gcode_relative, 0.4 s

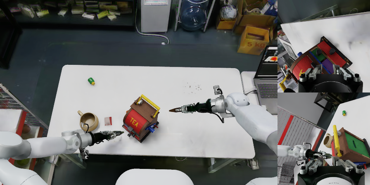R 500 -141 285, 3 92 -40, 44 -37 -82, 24. L 444 121 97, 38 -77 -52, 31 63 -71, 30. Camera 48 -13 1338, 46 3 -89, 3 -100 -2

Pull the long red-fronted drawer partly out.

T1 G91 G1 X0.0 Y0.0 Z0.0 A0.0 B0.0 C0.0 S25.2
T2 G91 G1 X-5.4 Y0.6 Z-16.7 A-1.5 B-2.8 C-3.3 S28.7
